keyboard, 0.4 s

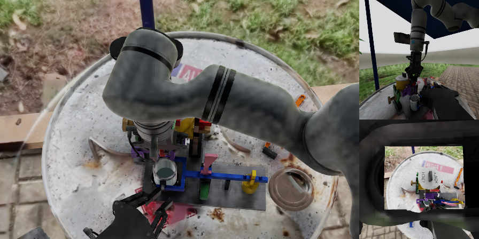R -30 680 344, 2 98 22, 100 -1 -7, 10. L -32 671 247, 70 8 71, 71 5 -70, 19. Camera 846, 0 86 51, 100 0 0

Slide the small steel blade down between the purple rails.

R> f8 s1 x10
